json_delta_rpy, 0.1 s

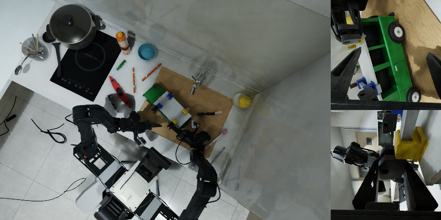R 351 54 152, -9 100 0, 0 0 -100, 30. L 291 122 122, 55 -62 -56, -46 34 -82, 92. Camera 237 8 1458, 12 10 -99, 65 -76 1

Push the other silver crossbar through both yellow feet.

{"right": {"grip": 0.00}, "left": {"grip": 1.00}}
